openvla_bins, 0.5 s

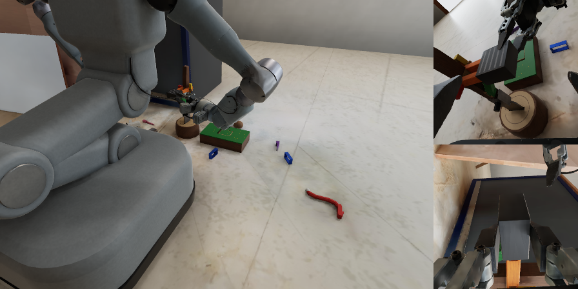R -192 -231 1231, -74 -41 53, 3 -81 -58, 29. L -289 -260 1211, 93 33 16, -26 90 -34, 101. Camera 755, 0 -83 -56

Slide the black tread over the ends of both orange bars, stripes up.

123 129 126 127 124 127 0 128 128 128 128 128 128 255
